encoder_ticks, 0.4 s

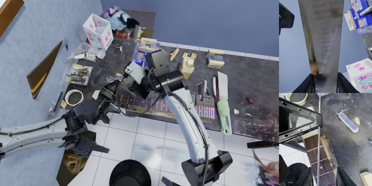R joints 46 123 129 -64 -27 -30, 306 118 226, 0 65 -76, 99 -7 -7, 28. L joints -39 52 16 30 -35 106, 294 194 206, 99 -7 -8, -5 34 -94, 27. Camera 60 -26 804, 36 17 -92, 42 -91 0
2572,3453,3512,1322,1738,1701,28,1602,2638,2232,2386,1650,3259,27

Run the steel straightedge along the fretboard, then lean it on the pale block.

2586,3439,3444,1369,1752,1721,28,1602,2637,2232,2384,1650,3259,0
